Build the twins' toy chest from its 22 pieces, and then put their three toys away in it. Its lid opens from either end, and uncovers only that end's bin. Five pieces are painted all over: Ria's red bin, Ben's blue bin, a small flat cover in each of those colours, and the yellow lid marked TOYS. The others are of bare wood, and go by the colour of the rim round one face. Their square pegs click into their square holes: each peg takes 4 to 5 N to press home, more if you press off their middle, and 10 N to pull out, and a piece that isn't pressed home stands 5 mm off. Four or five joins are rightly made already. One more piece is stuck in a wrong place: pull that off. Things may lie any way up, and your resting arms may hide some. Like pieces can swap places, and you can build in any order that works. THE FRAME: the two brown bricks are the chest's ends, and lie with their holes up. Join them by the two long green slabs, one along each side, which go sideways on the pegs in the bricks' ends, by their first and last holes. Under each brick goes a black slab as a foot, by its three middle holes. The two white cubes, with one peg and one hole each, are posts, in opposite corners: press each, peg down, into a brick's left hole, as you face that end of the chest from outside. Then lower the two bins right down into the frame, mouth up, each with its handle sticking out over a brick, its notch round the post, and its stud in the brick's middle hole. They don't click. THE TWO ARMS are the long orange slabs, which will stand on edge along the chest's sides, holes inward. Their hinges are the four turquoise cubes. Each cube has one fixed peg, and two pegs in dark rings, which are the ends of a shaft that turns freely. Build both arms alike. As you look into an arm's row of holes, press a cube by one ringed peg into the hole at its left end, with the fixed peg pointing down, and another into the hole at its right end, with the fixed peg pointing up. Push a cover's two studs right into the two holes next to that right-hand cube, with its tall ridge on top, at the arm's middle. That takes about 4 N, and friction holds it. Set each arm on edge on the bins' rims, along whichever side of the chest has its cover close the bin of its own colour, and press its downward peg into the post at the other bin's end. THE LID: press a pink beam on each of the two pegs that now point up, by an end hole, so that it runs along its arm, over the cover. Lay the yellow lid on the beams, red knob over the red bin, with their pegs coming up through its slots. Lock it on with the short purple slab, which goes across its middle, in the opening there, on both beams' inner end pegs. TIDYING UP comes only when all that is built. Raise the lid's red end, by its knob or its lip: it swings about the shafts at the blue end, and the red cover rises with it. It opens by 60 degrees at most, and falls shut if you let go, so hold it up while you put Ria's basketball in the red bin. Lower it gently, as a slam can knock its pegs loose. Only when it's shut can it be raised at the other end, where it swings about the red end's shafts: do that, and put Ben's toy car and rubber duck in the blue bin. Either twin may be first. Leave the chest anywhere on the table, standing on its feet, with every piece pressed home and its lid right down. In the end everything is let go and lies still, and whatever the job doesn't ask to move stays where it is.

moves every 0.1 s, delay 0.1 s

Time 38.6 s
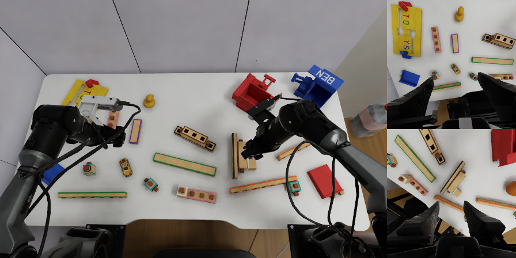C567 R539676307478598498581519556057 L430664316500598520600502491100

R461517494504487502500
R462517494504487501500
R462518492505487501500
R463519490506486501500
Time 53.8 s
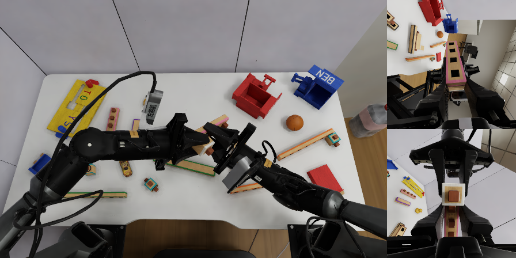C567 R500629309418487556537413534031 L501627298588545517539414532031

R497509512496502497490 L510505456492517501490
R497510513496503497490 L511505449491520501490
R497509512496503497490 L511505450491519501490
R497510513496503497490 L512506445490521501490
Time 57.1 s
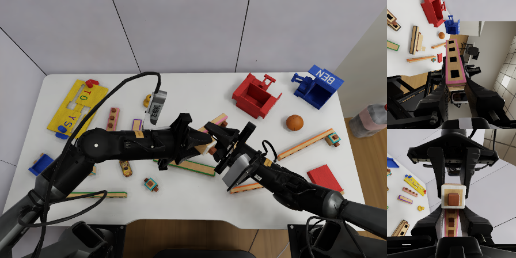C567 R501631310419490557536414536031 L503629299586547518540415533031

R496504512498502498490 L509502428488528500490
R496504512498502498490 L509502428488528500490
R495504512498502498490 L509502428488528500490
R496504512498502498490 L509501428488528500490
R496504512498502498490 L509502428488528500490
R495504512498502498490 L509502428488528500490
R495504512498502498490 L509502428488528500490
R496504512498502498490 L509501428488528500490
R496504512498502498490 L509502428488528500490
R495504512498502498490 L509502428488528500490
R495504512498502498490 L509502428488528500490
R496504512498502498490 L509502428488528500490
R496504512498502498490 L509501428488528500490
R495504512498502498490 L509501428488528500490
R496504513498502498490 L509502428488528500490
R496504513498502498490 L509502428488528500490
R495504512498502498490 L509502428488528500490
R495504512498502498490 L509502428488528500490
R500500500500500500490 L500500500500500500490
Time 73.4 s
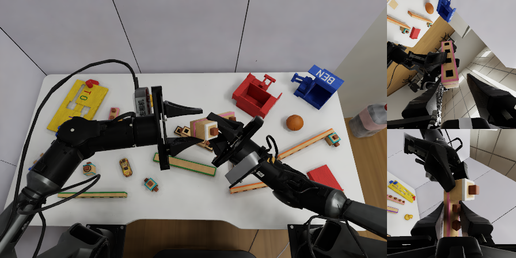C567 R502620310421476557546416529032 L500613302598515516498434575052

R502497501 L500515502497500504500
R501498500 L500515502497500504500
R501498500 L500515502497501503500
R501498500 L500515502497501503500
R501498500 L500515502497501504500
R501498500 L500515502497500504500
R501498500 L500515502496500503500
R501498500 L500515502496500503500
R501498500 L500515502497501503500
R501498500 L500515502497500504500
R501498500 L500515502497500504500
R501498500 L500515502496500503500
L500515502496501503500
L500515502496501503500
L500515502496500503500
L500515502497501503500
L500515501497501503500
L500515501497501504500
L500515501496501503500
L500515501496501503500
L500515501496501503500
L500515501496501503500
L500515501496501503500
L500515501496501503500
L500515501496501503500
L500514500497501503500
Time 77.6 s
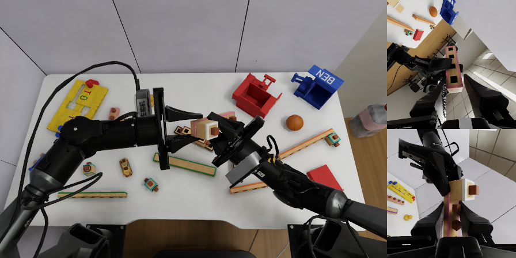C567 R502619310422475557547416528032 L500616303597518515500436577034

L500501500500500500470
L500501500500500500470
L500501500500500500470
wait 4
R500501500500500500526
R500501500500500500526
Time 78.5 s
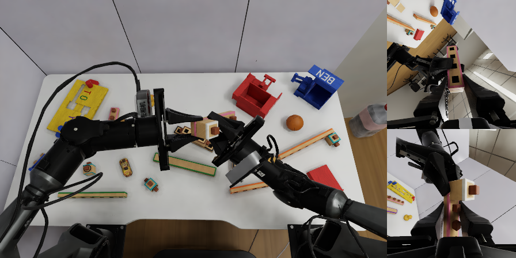C567 R502619311422475557547417528033 L500616303597518515500437577031

R500500500500500500521
hold
hold
hold
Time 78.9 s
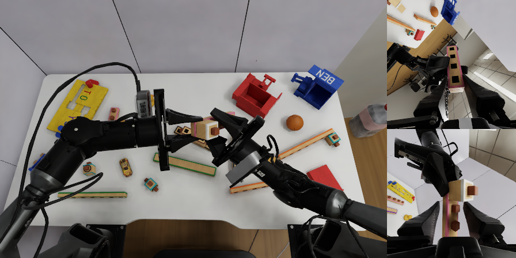C567 R502619311422475557547417528056 L500617303597518515500437577031

hold
R512505492
R523508483
R523509483
R527499487505503496500
R532490490511507493500
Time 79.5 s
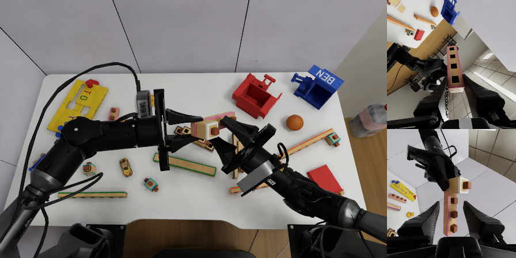C567 R508620306422475557547416528056 L500617303597518515500437577031

R526491493510507493500
R525494496511509490500 L499505498503502504490
R527494498512511487500 L497511495507504508490
R531493498514513485500 L493520492511507513490
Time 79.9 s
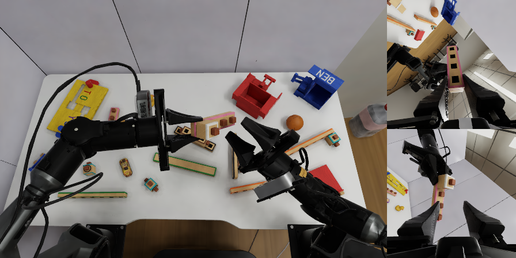C567 R519615304425472560544411513056 L500618302597520515501436577031

R531494498514514484500 L490525490513509517490
R530497498513515484500 L486528492514509520490
R530499499512516483500 L483530494514508521490
R530502500511517483500 L478533500512506522490
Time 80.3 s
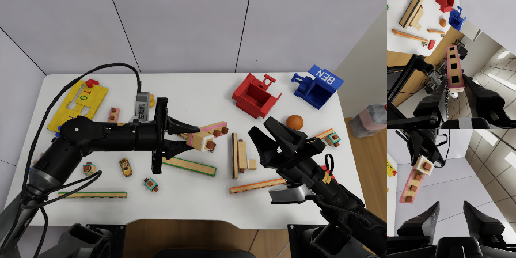C567 R530610303431471567531405491056 L497626300593535510520430568031

R531504500510517483500 L475535504510505523490
R521504500506512488500 L481523504507503516490
R518507502504511489500 L484524511505500515490
R518508501504511488500 L485527517503497515490
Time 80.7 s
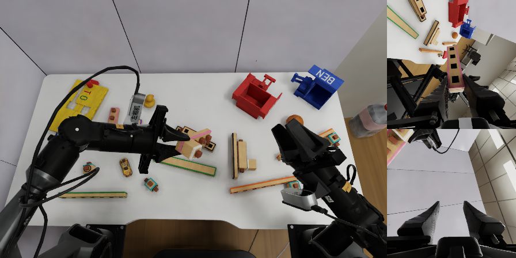C567 R540608302439471574515404475056 L490636301584554509538431561031

R519507501504511489500 L485528520502496515490
R519508501503512489500 L490529526501493514490
R518510502503512488500 L496529532501490512490
R519511502503513488500 L500531536501488511490
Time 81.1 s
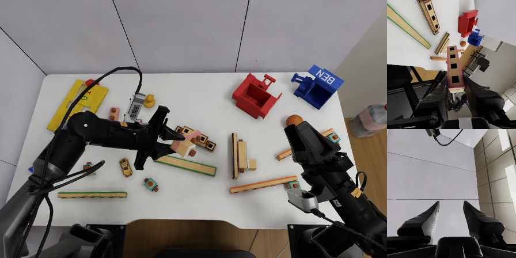C567 R546608301445473579501405468056 L486646306574566511546438563031

R513509502501509492500 L502520525501492507490
R514510502500509492500 L510518522502493505490
R516511502499510492500 L519519521502494503490
R519513503499512490500 L525523524502493503490
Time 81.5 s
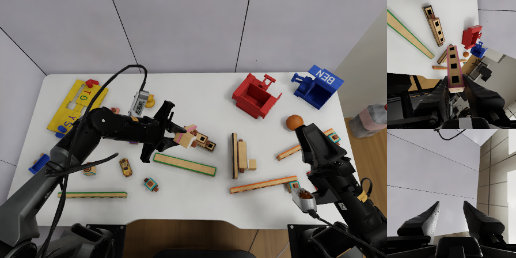C567 R551610301452474584488407465056 L487655313567572516545442568031

R513512503499509492500 L518516519502494502490
R515515504498510491500 L521515515503495502490
R519519504497512489500 L526516513503496502490
R518519504497512489500 L526515511503497502490
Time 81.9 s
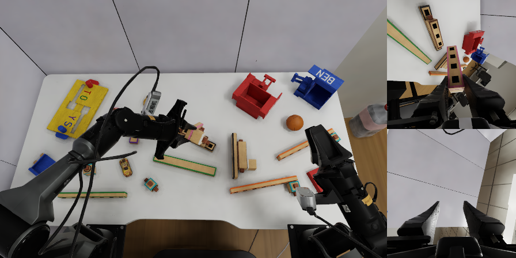C567 R557612302459478589477409467056 L493662318564574519543444571031

R519527506493513489500 L516508509503498501490
R521534508490513489500 L507500506503499500490
R518531507490511491500 L503496505503500500490
R514535509487509496500 L503495504503500500490
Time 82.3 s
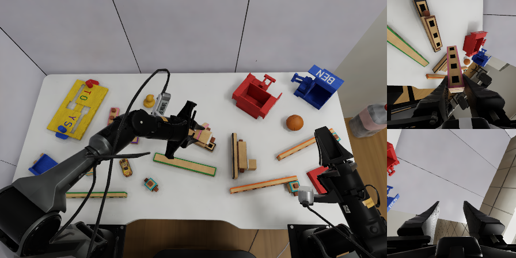C567 R563620303470487595463410476056 L498667320563575520542445572031

R511539511484507500500 L502496504
R508535510485505502500 L502496503
R502539513482503506500 L502496503
R497542515480502510500 L502496503
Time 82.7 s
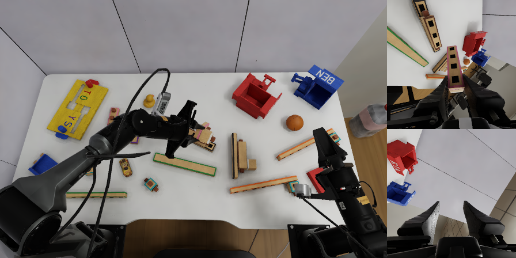C567 R566630306476501597459409491056 L498666320563575521542445572031

R491545518478500514500 L502496503
R486545518477499515500 L502496503
R479540518479498517500 L501497502
R475534517481498518500 L501498502
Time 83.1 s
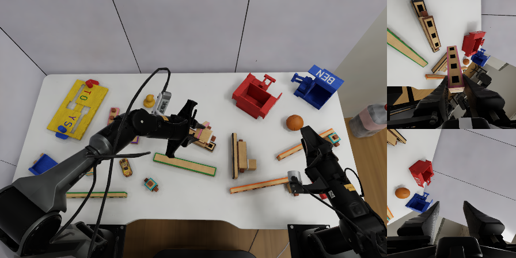C567 R564644312475522594471405514056 L498666321563575521542444571031

R471526515483499520500
R469522514484499520500
R467515513487500521500
R466510513488501521500
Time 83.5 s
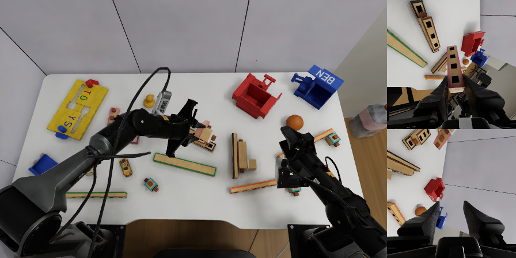C567 R554656316465536586489407534056 L498666321563575522542443571031

R464506511489501522500
R463504509489501522500
R460502506489500523500
R458500504489499523500
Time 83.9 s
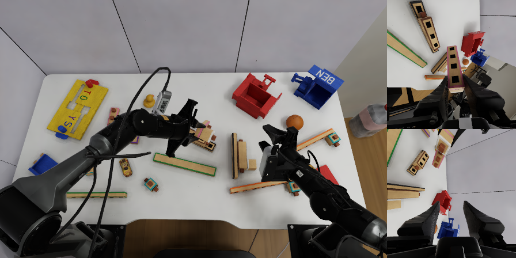C567 R542660318456539581509413548056 L498666321563575522542443571031

R456499501489499524500
R455498499489498523500
R468497500493499515500
R471495498494498513500
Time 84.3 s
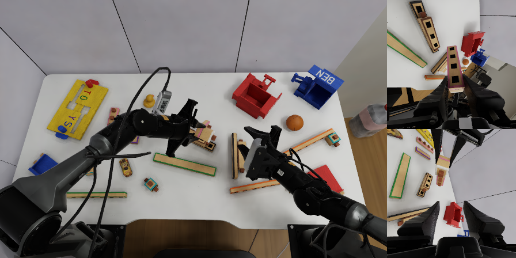C567 R528663317446540574528426561056 L498666321563575522542443571031

R472496497495498512500
R472496496494498513500
R478496498496498511500
R481496498497498509500
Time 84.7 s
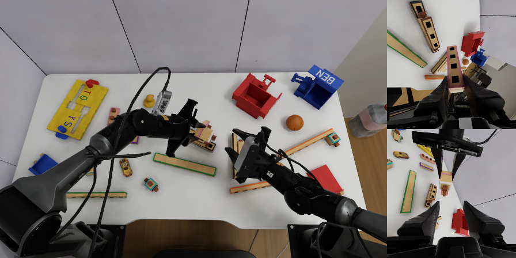C567 R520663315439538570535435567056 L498666321563575522542443571031

R483496498498498507500
R484496498498498506500
R487496499499499505500
R488496499499499505500
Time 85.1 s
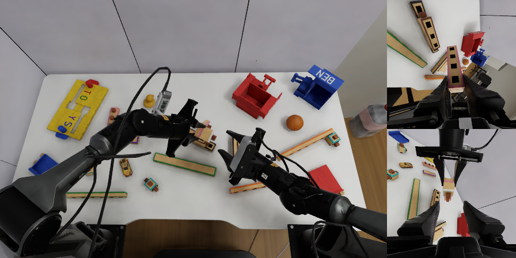C567 R516662313435537567539440570056 L499666321563575522542443571031

R488496499499499504500
R488496499498499505500
R490497500499499504500
R493498501499500503500
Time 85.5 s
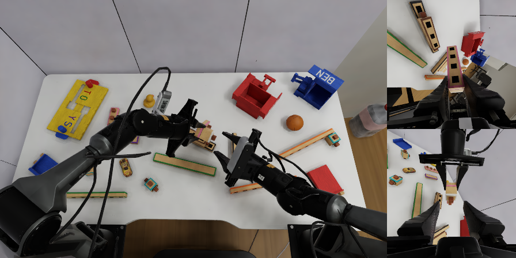C567 R513662312433536565540443572056 L499666321563575522542443571031

R495497501
R495497501
R496498502
R497498502
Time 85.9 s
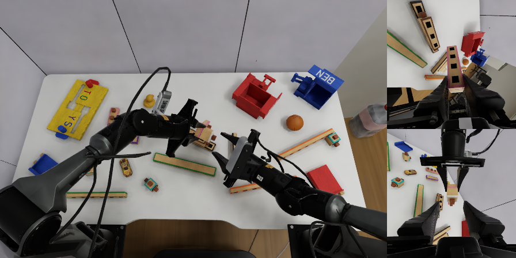C567 R512662311432535565541445573056 L499666321563575522542443571031

R498498503
R498498503
R498498503
R498498503
R498498503
R498498503
R498498503
R498498503
R498498503
R498498503
R499498502
hold
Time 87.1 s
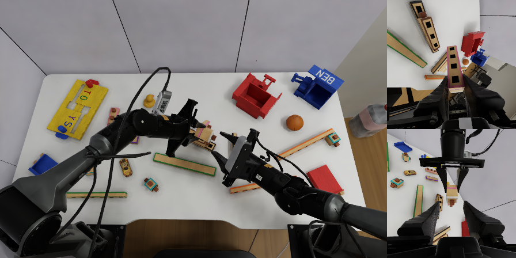C567 R511662312432535565541444572056 L499666321563575522542443571031

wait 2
R494503507
R489506513500499500500
R486506515
R488505513
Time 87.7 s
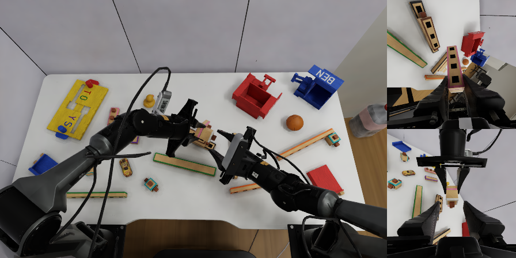C567 R509663314432535565541445573056 L499666321563575522542443571031

R492503508
R494502507
R494502506
R494502506
